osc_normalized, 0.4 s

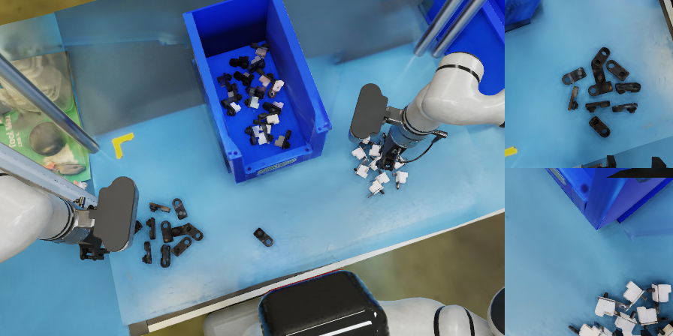R 300 -284 71, 0 0 -100, 81 -59 0, 22. L 296 276 155, 0 0 -100, -94 35 0, 44. Camera 134 53 908, 26 -8 -96, -30 -95 0

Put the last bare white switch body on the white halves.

[0.002, -0.002, -0.132, 0.000, 0.000, 0.000, 1.00, 0.000, 0.000, 0.000, 0.000, 0.000, 0.000, -0.44]
